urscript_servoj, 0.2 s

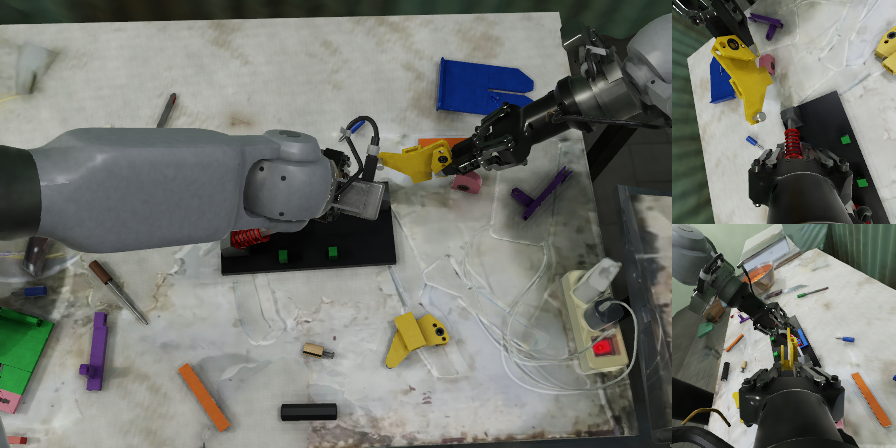R joints -141 -43 76 66 83 -5 -71, 507 -166 161, -13 79 -60, 90 -16 -41, 18. L joints 140 72 -85 -97 -48 37 15, 522 -36 74, 35 -23 -91, -87 27 -41, 26. Camera 119 -7 996, 35 -2 -94, -5 -100 0
servoj([-2.4641, -0.7548, 1.3281, 1.1592, 1.4404, -0.0925, -1.2385]) # right
rq_move(202) # right
servoj([2.4433, 1.2483, -1.4864, -1.6889, -0.8367, 0.6494, 0.2653]) # left
rq_move(180) # left

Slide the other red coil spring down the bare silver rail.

rq_move(255) # right
servoj([2.4504, 1.2996, -1.4634, -1.6518, -0.8941, 0.6240, 0.2279]) # left
rq_move(255) # left
